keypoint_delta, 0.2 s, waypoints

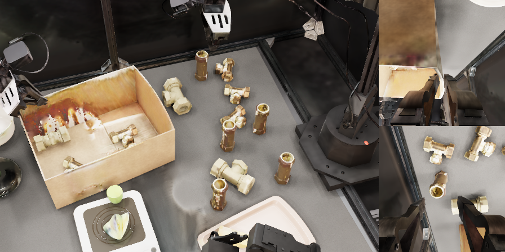R 55 877 995, -14 99 8, 14 11 -98, 44. L -339 900 816, 60 73 33, -47 -1 88, 6. Camera 1022, 0 77 63, 100 0 0

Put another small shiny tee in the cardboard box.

R525547519507497512477498503 L498504500501504492495504501
